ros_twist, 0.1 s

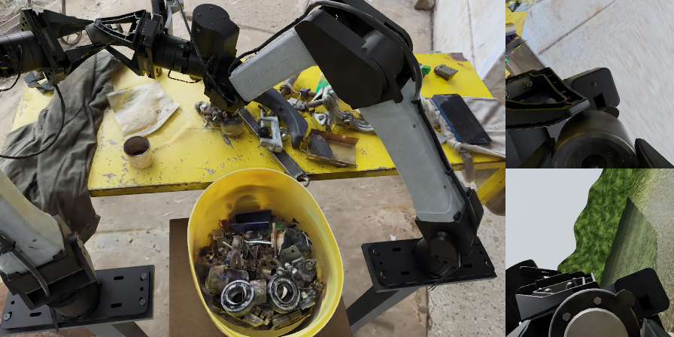R 381 232 189, 26 95 18, 32 9 -94, 51. L 378 258 186, 57 -80 -17, 70 36 62, 38. Camera -174 80 567, 56 -13 -82, -13 -99 6

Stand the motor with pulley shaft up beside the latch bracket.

right_twist: {linear: {x: 0.000, y: 0.000, z: 0.000}, angular: {x: 0.00, y: 0.00, z: 0.00}}
right_gripper: {position: 0.052}
left_twist: {linear: {x: 0.000, y: 0.000, z: 0.000}, angular: {x: 0.00, y: 0.00, z: 0.00}}
left_gripper: {position: 0.000}
